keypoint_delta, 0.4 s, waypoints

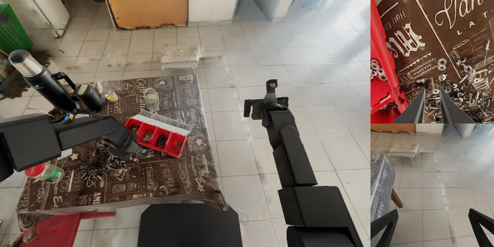R 291 516 394, 8 55 83, 99 -13 -1, 99. L -232 658 244, -1 100 2, -42 1 -91, 20. Base. Camera 704, 0 87 50, 100 0 0

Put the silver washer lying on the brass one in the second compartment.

R500500500 L500513494499501496503501504
